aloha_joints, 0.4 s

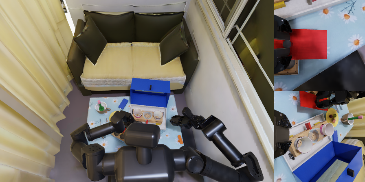R joints 52 -63 -47 -144 -50 44 33, 331 -246 248, 41 59 -70, 82 -57 -1, 0. L joints -44 38 -73 -118 -25 42 -82, 311 46 87, -15 -21 -97, -86 51 2, 18. Camera -143 45 1392, 54 -3 -84, -5 -100 1
[-0.769, 0.660, -1.273, -2.063, -0.437, 0.734, -1.439, 0.22, 0.900, -1.105, -0.821, -2.507, -0.869, 0.764, 0.569, 0.00]

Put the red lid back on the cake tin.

[-0.737, 0.821, -1.201, -2.002, -0.353, 0.515, -1.359, 0.03, 0.900, -1.105, -0.821, -2.507, -0.869, 0.764, 0.569, 0.00]
